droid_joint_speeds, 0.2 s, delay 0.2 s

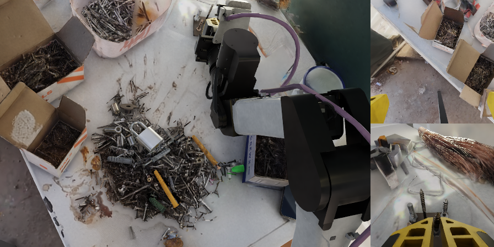R joints 28 129 62 49 12 3, 509 -76 53, 92 25 -31, 27 -96 1, 6. L joints 13 76 99 -83 6 10, 275 356 328, 51 2 -86, 2 -100 -1, 94. Camera -3 -7 718, 39 -9 -92, 27 -94 21

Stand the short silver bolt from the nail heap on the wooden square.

[0.00, 0.06, 0.00, 0.06, 0.00, 0.00, 1.00, 0.00, 0.00, 0.00, 0.00, 0.00, 0.00, 0.00]
